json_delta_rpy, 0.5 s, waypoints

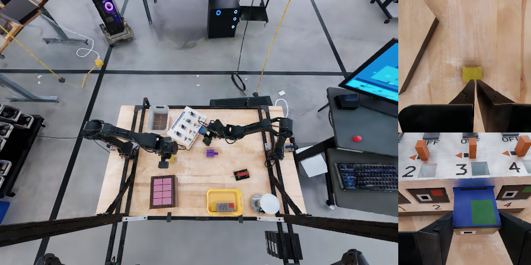R 144 -17 72, 38 66 -65, 87 -50 0, 44. L -27 193 93, 0 -25 -97, -100 2 -1, 0. Camera -296 20 1054, 40 0 -91, 1 -100 0

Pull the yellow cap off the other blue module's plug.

{"right": {"position": {"x": 5.6, "y": 10.2, "z": 0.1}, "rotation": {"roll": 0.2, "pitch": -0.2, "yaw": 0.0}, "grip": 0.41}, "left": {"position": {"x": -0.1, "y": -0.1, "z": 0.1}, "rotation": {"roll": 0.1, "pitch": -0.1, "yaw": 0.0}}}
